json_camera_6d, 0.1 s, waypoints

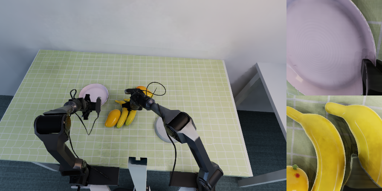R -58 76 1051, -15 31 94, 99 -3 17, 35. L -317 75 1046, 0 14 99, -4 99 -14, 4. Camera 952, 2 -53 -85
{"right": {"position": [-0.058, 0.076, 1.051], "rotation": [-0.081, -0.951, 0.298, 0.986, -0.032, 0.166], "gripper": 0.035}, "left": {"position": [-0.317, 0.075, 1.046], "rotation": [0.999, 0.039, -0.003, -0.039, 0.989, -0.143], "gripper": 0.004}}

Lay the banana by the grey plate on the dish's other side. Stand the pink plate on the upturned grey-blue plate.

{"right": {"position": [-0.060, 0.070, 1.051], "rotation": [-0.078, -0.958, 0.277, 0.984, -0.030, 0.174], "gripper": 0.000}, "left": {"position": [-0.316, 0.071, 1.050], "rotation": [0.998, 0.055, -0.003, -0.055, 0.989, -0.139], "gripper": 0.000}}
